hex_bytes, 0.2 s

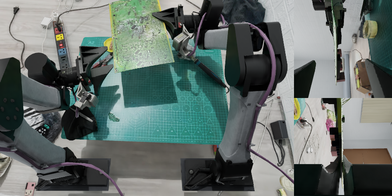R 31 473 494, -100 1 0, -1 -100 3, 3. L -129 487 325, 97 0 26, 2 100 -8, 87. Camera 622, 0 93 37, 100 0 0

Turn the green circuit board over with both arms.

7FF8037E9800800800FFF8A18098F88038CB7FD013
